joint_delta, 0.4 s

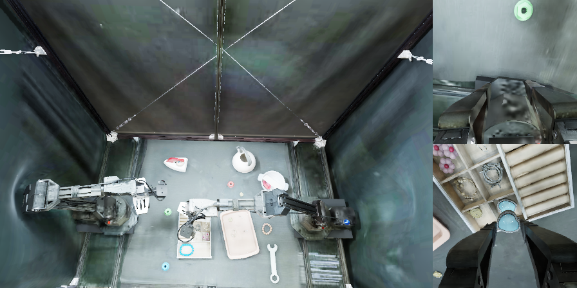R joints 0 47 -40 -1 83 -70, -5 83 60, 1 -1 -100, 32 95 -1, 26. L joints 12 -35 50 0 75 -2, 35 318 131, 0 0 -100, -98 -22 0, 39. Camera -221 12 1251, 44 -1 -90, 2 -100 2

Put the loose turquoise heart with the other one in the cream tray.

R499510521500469499474 L500500500500500500501
